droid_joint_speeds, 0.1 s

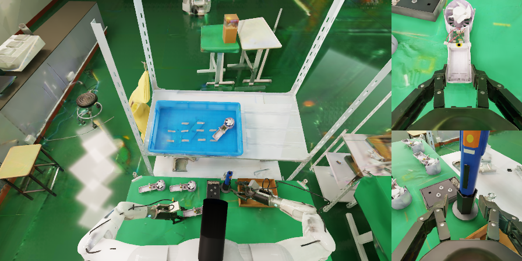R joints 58 -36 -51 41 -22 -66 -30, 457 -205 113, 53 74 -41, 82 -57 1, 54. L joints -62 34 56 -75 61 53 4, 323 94 24, 15 -73 -67, -98 -21 0, 40. Camera -78 49 1335, 63 -1 -78, -1 -100 1

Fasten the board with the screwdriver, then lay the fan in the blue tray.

[0.02, -0.15, 0.04, -0.26, 0.05, -0.11, -0.09, 0.42, 0.00, 0.00, 0.00, 0.00, 0.00, 0.00, 0.00, 1.00]
